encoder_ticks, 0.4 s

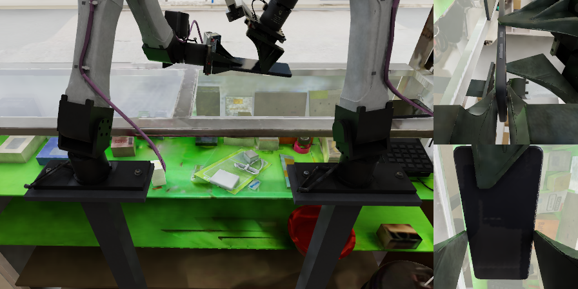R joints 17 106 85 -61 -26 -71, 337 -103 344, -1 46 -89, 100 -1 -2, 74. L joints -18 123 59 42 72 -69, 333 -38 340, -2 -99 -12, 0 -12 99, 9. Camera -415 -5 661, 78 3 -62, 3 -100 -1
2237,3257,3018,1352,1748,1245,74,1845,3452,2715,2529,2870,1268,9

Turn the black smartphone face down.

2237,3257,3018,1353,1748,1246,87,1847,3449,2722,2516,2864,1262,0
